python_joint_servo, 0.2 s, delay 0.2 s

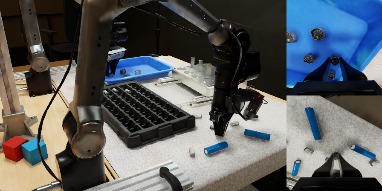R joints -2 105 -69 58 0 45, 365 -295 18, 1 -1 -100, -89 -45 -1, 11. L joints 2 92 -52 55 -1 61, 288 299 21, 1 1 -100, -95 -32 -1, 27. Camera -100 -707 375, 44 80 -40, 87 -48 0
right.servo_j([-0.028, 1.827, -1.213, 1.019, -0.008, 0.783])
right.gripper.move(0.011)
left.servo_j([0.033, 1.606, -0.916, 0.953, -0.017, 1.066])
left.gripper.move(0.027)

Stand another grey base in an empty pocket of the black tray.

right.servo_j([0.029, 1.724, -1.288, 1.197, -0.009, 0.676])
right.gripper.move(0.005)
left.servo_j([0.023, 1.517, -1.020, 1.145, -0.015, 0.956])
left.gripper.move(0.020)
